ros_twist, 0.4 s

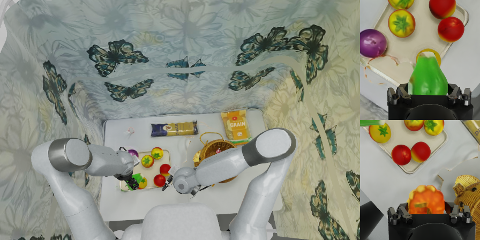R 272 -62 194, 13 0 -99, 77 -63 10, 73. L 299 219 133, -9 5 -100, -79 -61 4, 77. Camera 76 -46 1386, 41 -1 -91, -6 -100 -2

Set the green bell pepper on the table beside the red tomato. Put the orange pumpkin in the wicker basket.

right_twist: {linear: {x: 0.063, y: -0.119, z: 0.051}, angular: {x: -0.19, y: -0.11, z: -0.25}}
right_gripper: {position: 0.033}
left_twist: {linear: {x: -0.023, y: -0.073, z: 0.001}, angular: {x: -0.05, y: -0.09, z: -0.18}}
left_gripper: {position: 0.036}
